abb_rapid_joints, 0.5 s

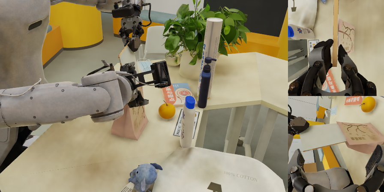R joints -25 -54 37 -70 32 -6 69, 494 -51 295, 0 94 -34, 34 -32 -89, 121. L joints 22 -37 -41 -109 9 -44 -69, 411 111 341, 14 -60 -79, -98 0 -18, 8. Camera 719 -693 656, -26 82 -51, 95 30 0
T_ROB_R: MoveAbsJ [-25.1,-54.0,37.0,-70.3,32.4,-5.6,69.2], vmax, fine, tool0;
T_ROB_R: g_MoveTo 120.6;
T_ROB_L: MoveAbsJ [21.7,-37.3,-40.9,-109.1,9.0,-44.2,-68.8], vmax, fine, tool0;
T_ROB_L: g_MoveTo 8.2;

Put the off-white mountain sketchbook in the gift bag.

T_ROB_L: MoveAbsJ [26.0,-37.8,-40.5,-102.5,12.8,-50.6,-61.1], vmax, fine, tool0;
T_ROB_L: g_MoveTo 0.0;
